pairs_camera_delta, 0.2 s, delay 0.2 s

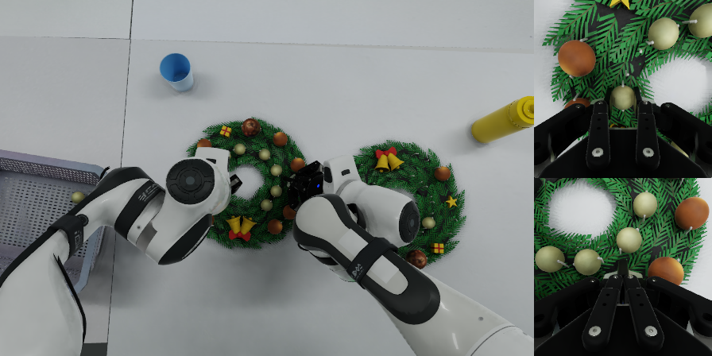R 53 6 845, -54 -19 82, 50 -85 13, 0. L -115 55 833, -1 15 99, 78 -61 10, 28. Camera 867, 1 -15 -99

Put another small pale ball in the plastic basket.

R: position x=+2 y=+3 z=+16 rotation rx=-0.7 ry=+0.6 rz=-0.3 grip=+1 | L: position x=+0 y=-8 z=-56 rotation rx=+0.0 ry=+0.0 rz=+0.1 grip=-1
